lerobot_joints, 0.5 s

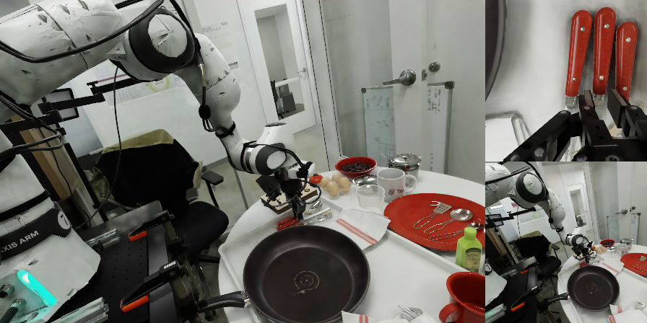R joints 16 72 -1 -89 1 162 23, 599 165 34, 0 0 -100, 16 99 0, 22. Camera 259 -473 548, 28 90 -34, 89 -38 -27
{"j1.pos": 16.4, "j2.pos": 72.4, "j3.pos": -1.2, "j4.pos": -88.8, "j5.pos": 1.4, "j6.pos": 162.2, "j7.pos": 23.4, "grip.pos": 25}

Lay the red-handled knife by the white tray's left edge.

{"j1.pos": 16.2, "j2.pos": 75.0, "j3.pos": -1.0, "j4.pos": -86.4, "j5.pos": 1.4, "j6.pos": 162.4, "j7.pos": 23.3, "grip.pos": 25}
